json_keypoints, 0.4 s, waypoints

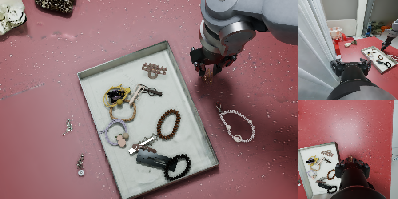R 450 -155 16, 0 0 -100, -9 -100 0, 24. L 300 345 213, 78 -21 -59, -27 -96 -2, 102. Camera 109 69 1021, 30 -8 -95, -26 -97 0
{"right": {"points": [450.7, -154.7, 136.1, 452.2, -133.3, 16.0, 448.3, -177.0, 16.2]}, "left": {"points": [205.6, 369.5, 283.4, 283.4, 286.0, 212.1, 315.9, 403.4, 214.3]}}

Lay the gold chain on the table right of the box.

{"right": {"points": [449.1, -154.0, 134.2, 451.7, -127.0, 14.1, 447.0, -182.5, 14.4]}}
